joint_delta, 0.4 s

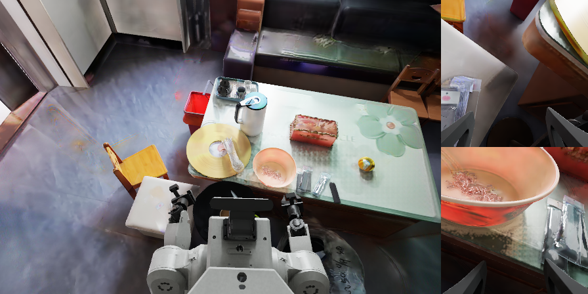R joints 34 -15 -7 128 0 -29 3, 433 -301 53, 92 -1 -40, 11 -96 26, 53. L joints -25 3 5 -129 49 47 -34, 432 259 21, 74 0 -67, 33 -87 36, 67. Camera -123 47 1382, 54 2 -84, 4 -100 0

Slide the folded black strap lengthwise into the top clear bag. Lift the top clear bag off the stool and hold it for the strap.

R543466325498365470618501 L477570513517521524456502
